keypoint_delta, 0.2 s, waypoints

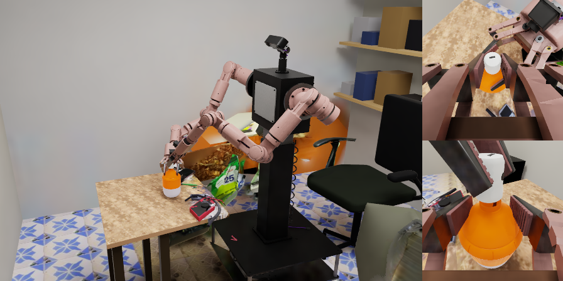R -193 776 1676, -1 37 -93, -100 0 1, 52. L -190 729 1686, -52 77 38, 59 -1 81, 23. Camera 906, 0 34 94, 100 0 0

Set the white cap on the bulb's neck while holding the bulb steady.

R501500500495501500504501500 L501508501496500493504500503
